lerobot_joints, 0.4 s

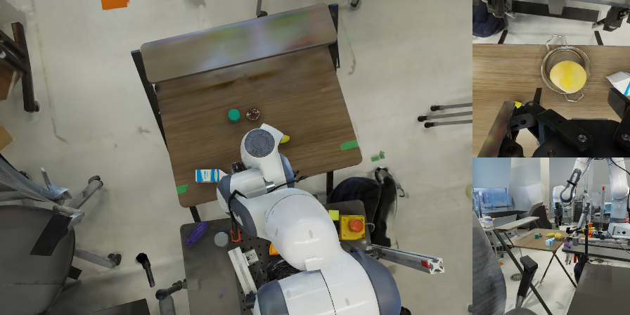R joints 2 15 5 -142 -6 156 3, 468 64 119, -2 0 -100, -17 99 0, 88. Camera 283 130 1367, 18 -1 -98, -10 -100 -1
{"j1.pos": 1.9, "j2.pos": 15.0, "j3.pos": 5.4, "j4.pos": -141.7, "j5.pos": -5.6, "j6.pos": 155.7, "j7.pos": 2.5, "grip.pos": 100}

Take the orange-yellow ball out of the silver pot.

{"j1.pos": 2.5, "j2.pos": 16.1, "j3.pos": 4.4, "j4.pos": -142.4, "j5.pos": -6.7, "j6.pos": 158.2, "j7.pos": 4.2, "grip.pos": 100}
